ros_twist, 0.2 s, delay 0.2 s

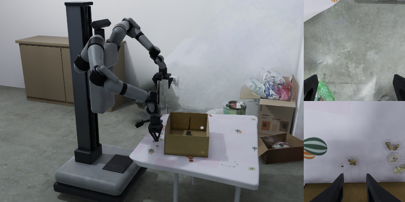R 410 -186 45, 9 2 -100, -17 98 0, 27. L 266 349 171, 0 0 -100, -100 -2 0, 89. Camera 917 -1654 830, -32 88 -34, 94 34 0

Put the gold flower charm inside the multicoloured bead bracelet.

right_twist: {linear: {x: 0.002, y: 0.001, z: -0.032}, angular: {x: 0.00, y: 0.00, z: 0.00}}
right_gripper: {position: 0.028}
left_twist: {linear: {x: 0.000, y: 0.000, z: 0.000}, angular: {x: 0.00, y: 0.00, z: 0.00}}
left_gripper: {position: 0.089}
